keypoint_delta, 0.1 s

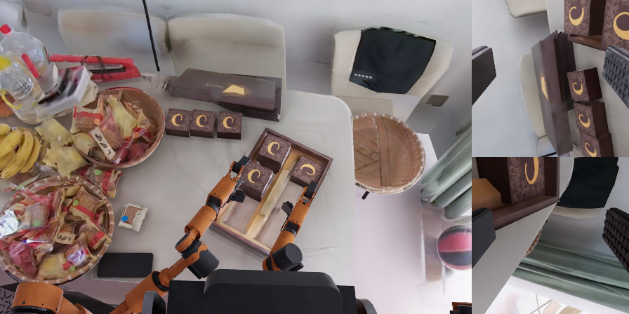R 249 1240 506, 43 42 80, 22 -91 36, 71. L 41 1121 526, 43 45 78, -22 89 -39, 72. Camera 1364, 2 89 45, 100 -2 0

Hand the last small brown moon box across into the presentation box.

R500500500500505498501496501 L501502501499503498502496502
